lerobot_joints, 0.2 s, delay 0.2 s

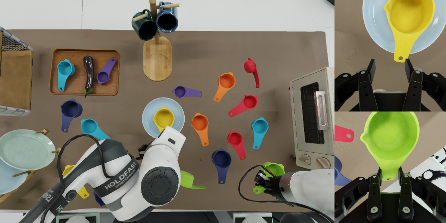R joints 4 -35 3 -161 5 110 49, 253 -359 98, -27 1 -96, -66 -73 18, 34. L joints -31 5 -19 -124 15 133 -68, 416 23 94, 15 4 -99, 19 -98 -1, 54. Camera 461 -5 753, 11 0 -99, 0 -100 0
{"right_j1.pos": 4.4, "right_j2.pos": -35.2, "right_j3.pos": 3.5, "right_j4.pos": -160.9, "right_j5.pos": 4.7, "right_j6.pos": 110.2, "right_j7.pos": 49.2, "right_grip.pos": 39, "left_j1.pos": -31.5, "left_j2.pos": 4.8, "left_j3.pos": -19.1, "left_j4.pos": -123.6, "left_j5.pos": 14.9, "left_j6.pos": 133.2, "left_j7.pos": -67.7, "left_grip.pos": 61}

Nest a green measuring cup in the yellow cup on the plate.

{"right_j1.pos": 9.7, "right_j2.pos": -26.2, "right_j3.pos": 8.7, "right_j4.pos": -150.4, "right_j5.pos": 6.5, "right_j6.pos": 107.9, "right_j7.pos": 49.4, "right_grip.pos": 0, "left_j1.pos": -31.9, "left_j2.pos": -3.9, "left_j3.pos": -20.1, "left_j4.pos": -132.0, "left_j5.pos": 10.9, "left_j6.pos": 132.1, "left_j7.pos": -79.3, "left_grip.pos": 61}
